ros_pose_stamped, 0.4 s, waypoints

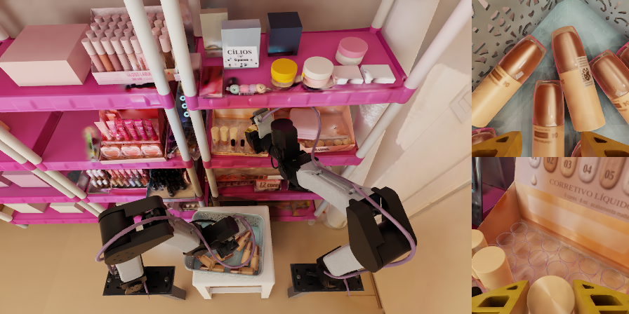R 422 -79 106, 82 46 -33, 50 -87 4, 27. L 140 7 -173, 26 -39 -88, -82 -57 1, 36. Camera -101 -27 742, 55 1 -84, -1 -100 -2
right_pose: {position: {x: 0.4217, y: -0.0789, z: 0.1059}, orientation: {x: -0.786, y: -0.223, z: -0.562, w: 0.132}}
right_gripper: {position: 0.0265}
left_pose: {position: {x: 0.1399, y: 0.0075, z: -0.1732}, orientation: {x: 0.860, y: -0.448, z: 0.213, w: 0.116}}
left_gripper: {position: 0.0359}

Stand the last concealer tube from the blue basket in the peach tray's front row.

right_pose: {position: {x: 0.4214, y: -0.0785, z: 0.1095}, orientation: {x: -0.788, y: -0.221, z: -0.557, w: 0.137}}
right_gripper: {position: 0.0127}
left_pose: {position: {x: 0.1470, y: 0.0035, z: -0.2040}, orientation: {x: 0.855, y: -0.446, z: 0.232, w: 0.125}}
left_gripper: {position: 0.0354}
